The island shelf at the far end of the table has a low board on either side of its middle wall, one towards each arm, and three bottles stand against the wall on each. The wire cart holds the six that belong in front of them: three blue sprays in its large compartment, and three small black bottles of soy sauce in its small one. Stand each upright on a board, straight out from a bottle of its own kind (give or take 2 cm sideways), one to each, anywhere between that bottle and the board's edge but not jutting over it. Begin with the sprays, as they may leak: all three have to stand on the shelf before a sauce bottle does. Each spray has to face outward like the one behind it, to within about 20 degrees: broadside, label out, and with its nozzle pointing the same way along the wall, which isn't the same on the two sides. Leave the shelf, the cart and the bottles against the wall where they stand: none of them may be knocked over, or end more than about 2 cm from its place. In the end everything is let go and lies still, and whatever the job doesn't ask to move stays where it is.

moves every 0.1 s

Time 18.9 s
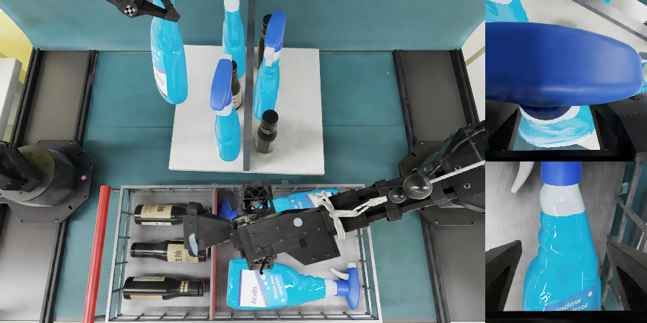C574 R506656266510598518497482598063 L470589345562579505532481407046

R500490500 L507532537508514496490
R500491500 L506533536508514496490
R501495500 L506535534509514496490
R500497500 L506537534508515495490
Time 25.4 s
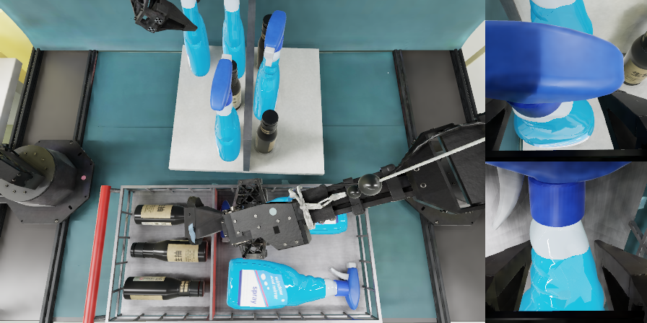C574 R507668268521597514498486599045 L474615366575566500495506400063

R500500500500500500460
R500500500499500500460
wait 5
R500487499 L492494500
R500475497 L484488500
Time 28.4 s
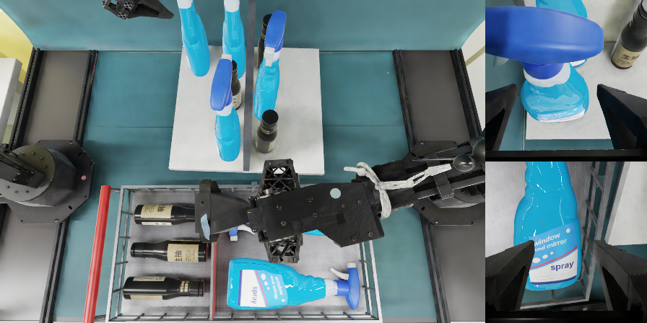C574 R516637268519597513500487599044 L464607366575566500495506400063

R479520490499501507510
R486515491499501505500
R493514493
R498514497
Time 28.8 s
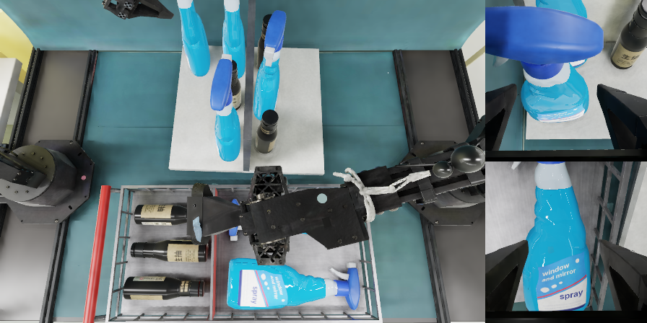C574 R511643267512599511502489599053 L464607366575566500495506400063

R500515497
R500514497
R501512498
R501512498
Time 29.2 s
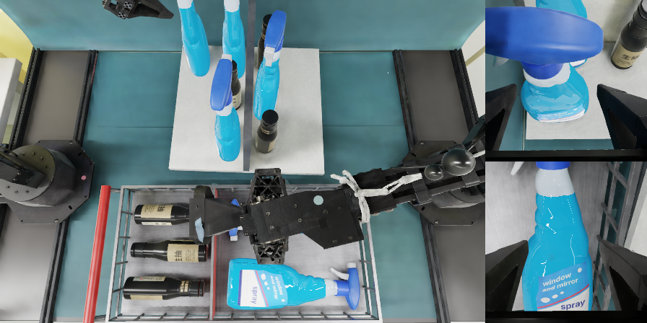C574 R511647267512599511502489599053 L464607366575566500495506400063

R501511498
R500511498
R500508498
R500506498
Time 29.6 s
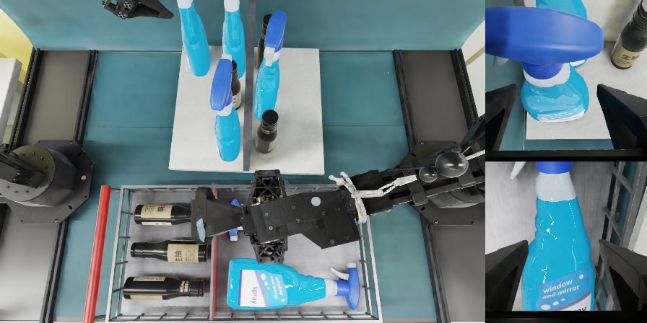C574 R511649267512599511502489599053 L464607366575566500495506400063

R500504498
R500503498
R500502497
R500502497
R500502498
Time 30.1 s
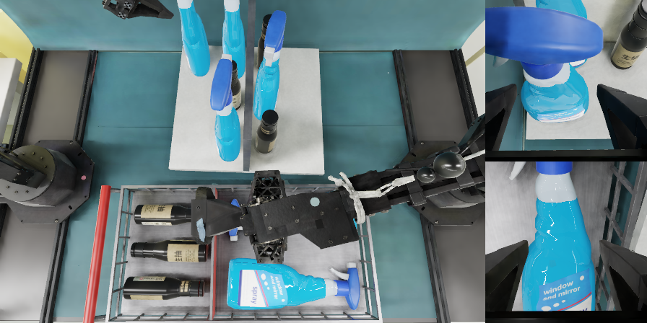C574 R511650267512599511502489599053 L464607366575566500495506400063

hold
hold
hold
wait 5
R500510501501500498508
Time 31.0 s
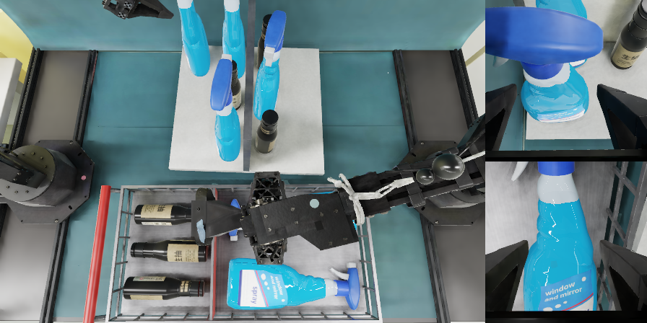C574 R511650266512599511502489599053 L464607366575566500495506400063

R500521501503499495508
R501528502502499495500
R502526502501499497500
R502520504
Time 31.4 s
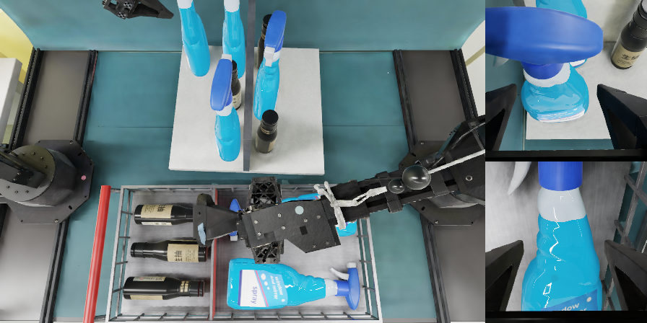C574 R512659266517598513501487599061 L464607366575566500495506400063

R503518504501500499500
R501510503
R501508503
R501508503
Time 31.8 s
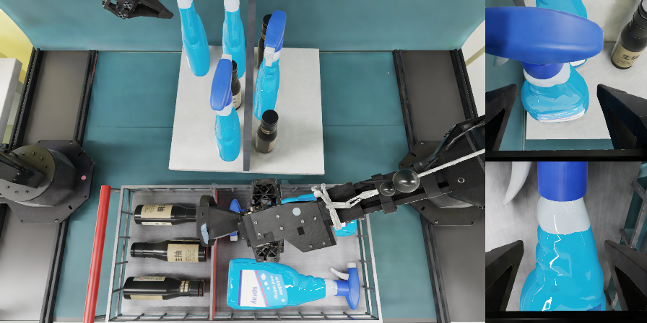C574 R512664267518598513500486599061 L464607366575566500495506400063

R501509504
R501509504
R501508503
R501508504
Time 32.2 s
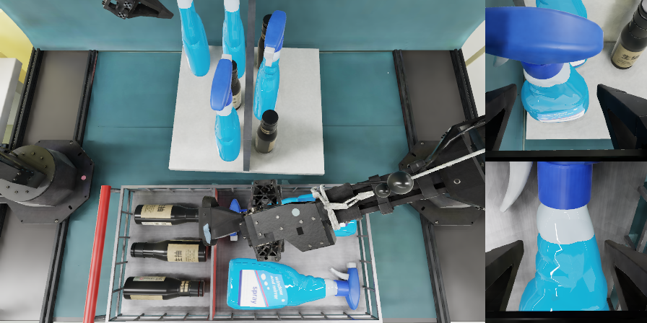C574 R513667267518598514500486599061 L464607366575566500495506400063

R500506504
R500503504
R499501504
R499500503
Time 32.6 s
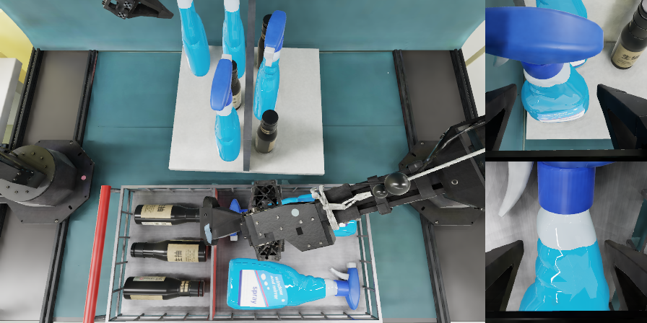C574 R513668267518597514500486599061 L464607366575566500495506400063

R499499503
R500500503
R500500503
R500499503
R499499502
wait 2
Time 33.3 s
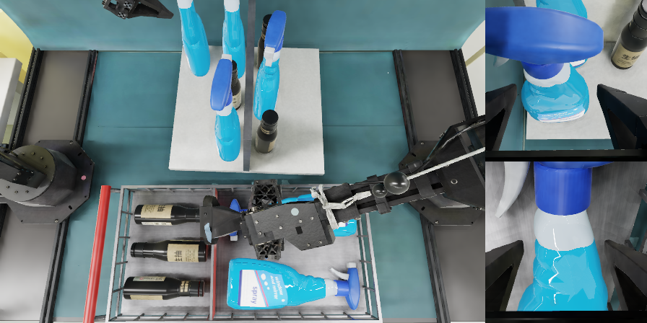C574 R513668268518597514500486599061 L464607366575566500495506400063

R500500501500500500460
R499499501500500500460
R500500500500500500460
R500499499500499500460
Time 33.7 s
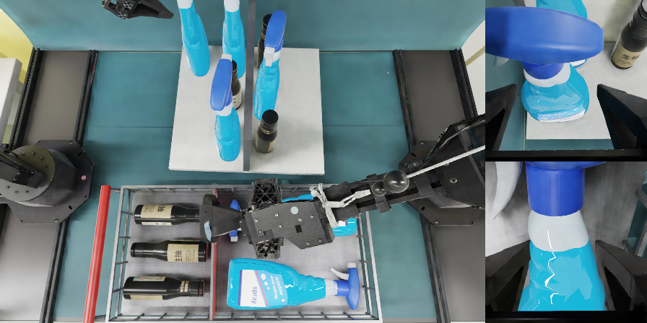C574 R513668268518597514501486599046 L464607366575566500495506400063

R500500499500499500460
R500500499500499500460
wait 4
R498487498
R496476497
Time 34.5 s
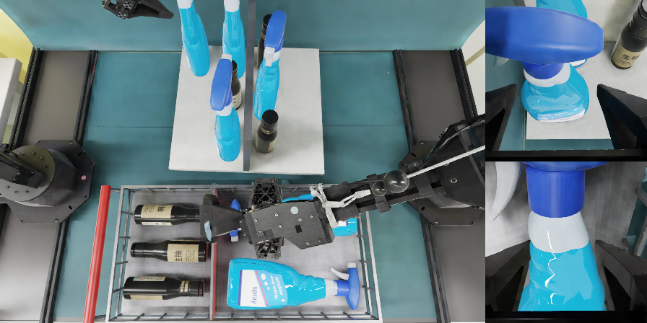C574 R514667268519597514501485599046 L464607366575566500495506400063

R495458496
R497444496
R504432496499500503490
R511426496499500504490
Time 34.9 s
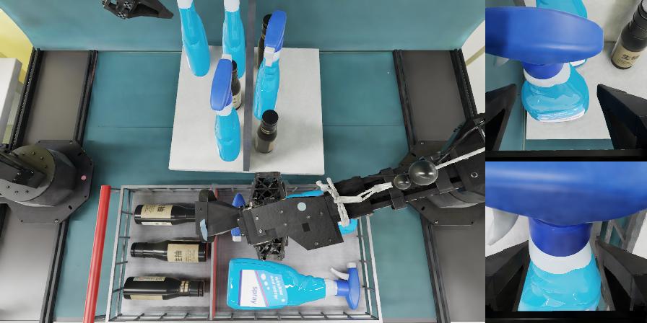C574 R515652269522596515501484599046 L464607366575566500495506400063

R516427497498499504490
R516429497498499504490
R510431498499500504490
R505433497499499504490
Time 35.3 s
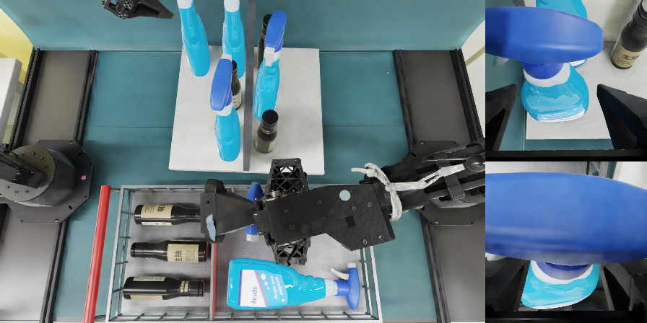C574 R520634268521597515501485599045 L464607366575566500495506400063

R501453497499499504490
R500471498499499504490
R500484498499499503490
R500487497498499503490
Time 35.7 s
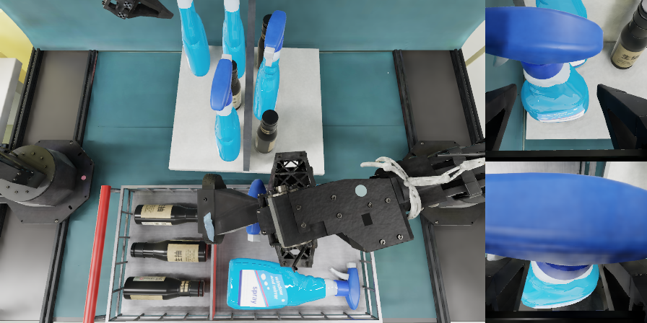C574 R520626268521597515501484599045 L464607366575566500495506400063

R500487497498499503490
R499487498499499504490
R500488498499500503490
R500493498
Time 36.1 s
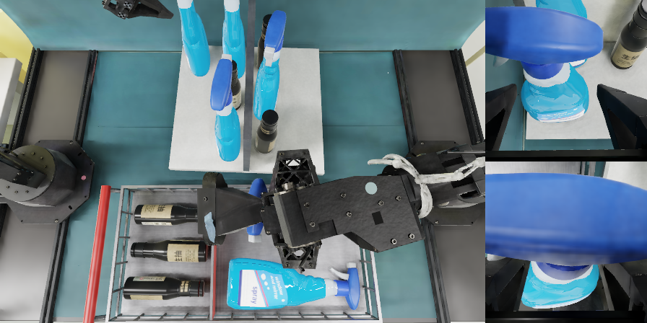C574 R520623268519597514501485599045 L464607366575566500495506400063

R500497499
hold
hold
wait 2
R501495503500500501490 L494498487499499503490
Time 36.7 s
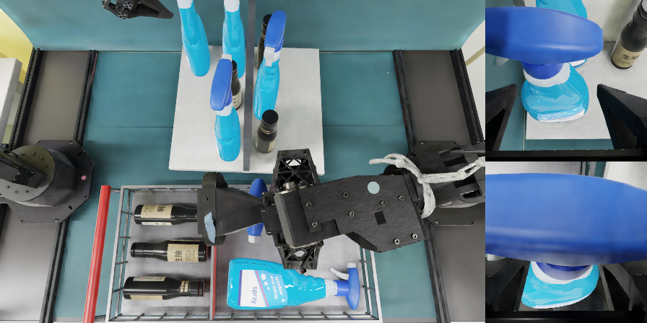C574 R520623268518597514501486599045 L463607366574567500495506400061

R501490505500500502490 L488495473499500505490
R500488507 L487493469499500505495
R500489512499500504490 L494493464499501505500
R500491519499501506490 L500495460498502506500
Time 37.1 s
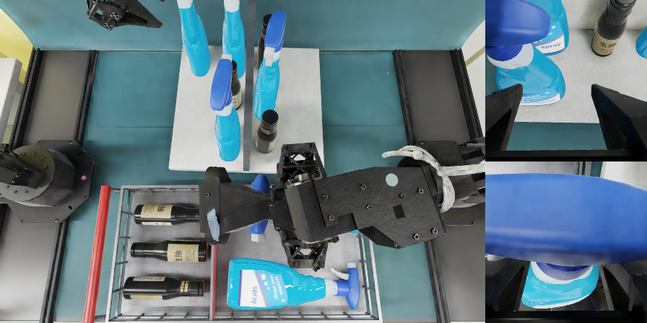C574 R519618269513598513500487599045 L460604356570571500497503400054

R500493525499501507490 L503495456498502506500
R501499519500501504490 L503497469498502504500
R502500521500501504490 L505498470499502504500
R504502523500501505490 L507500466498502505500
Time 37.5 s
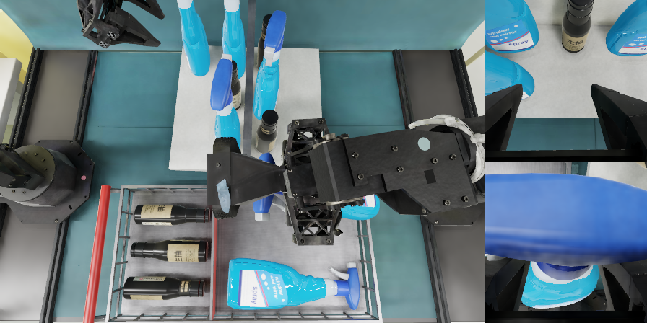C574 R519615275505599512501488599045 L461603344566575497496500400054

R503499529499501507490 L510499459498503506500
R502502524500502505490 L508499471499503504500
R502503523500502505490 L508500472500502503500
R503504524500501506490 L509501468499501504500
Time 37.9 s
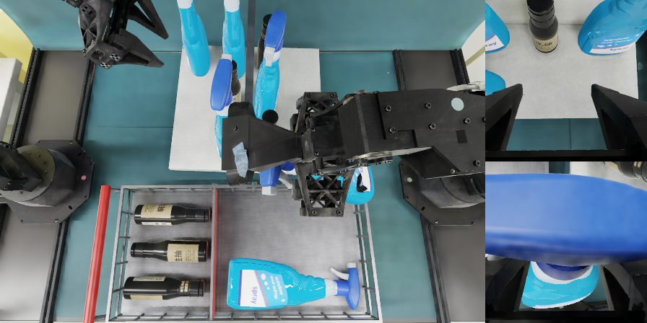C574 R519612282496599510503490599045 L464602333562578495494498400054

R503502526499501507490 L512501460498503505500
R502505522500502504490 L509500471499503503500
R502505522500501505490 L509501472499502503500
R502506522500500506490 L510502470499501504500
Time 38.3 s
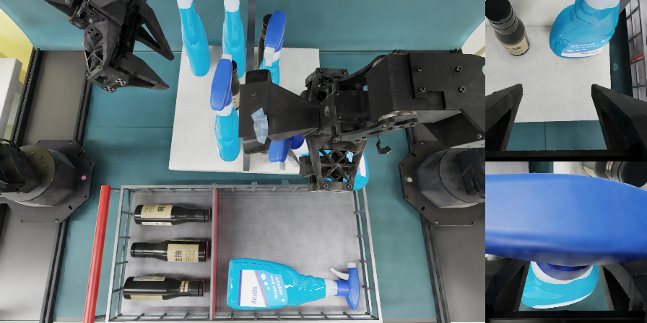C574 R520610290487599510504491599045 L467602322559580492493495400054

R503505526499501507490 L514502461499503504500
R502506521500502505490 L510501471500503503500
R502507521500502505490 L511499473500502502500
R501507521499501506490 L512499471500501502500
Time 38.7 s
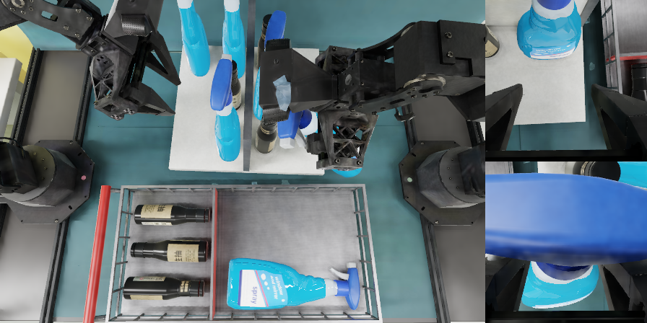C574 R520609296478597509506492599045 L470603311555583489491493401054

R502506525499501507490 L516497462500503502500
R501507520499502504490 L513497473500503501500
R501507519500502505490 L514499475500502502500
R501508520500501506490 L516501472500501503500
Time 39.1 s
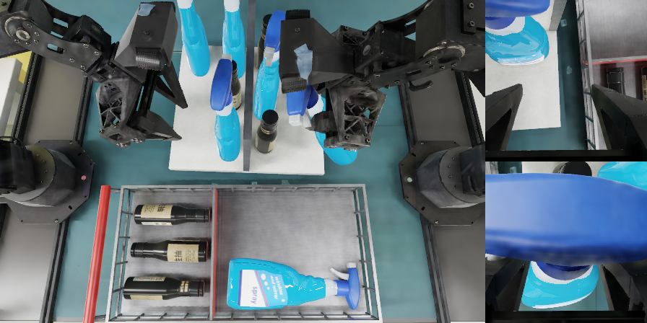C574 R521608302471595509507492599045 L473603301553584487490491401054

R502507523499501508490 L519500464500502503500
R501508520499502505490 L515500473501503501500
R501508520499502505490 L517501475501502501500
R500509519499501506490 L520502473500501501500
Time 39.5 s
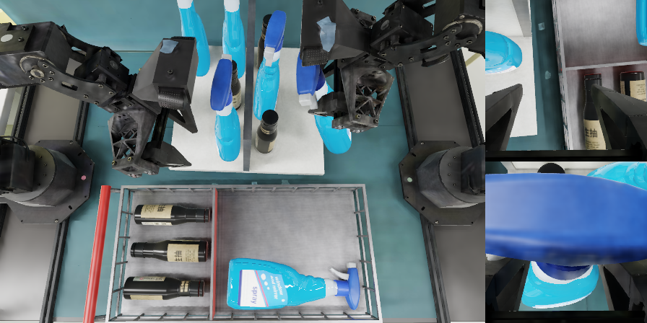C574 R522606309462592509508493599045 L478604289549586485489489401054

R501509523499502508490 L524503465500502502500
R500509519500503505490 L518502475
R501508519500503505490 L519503477501502501500
R500510518499502506490 L523506475500501501500
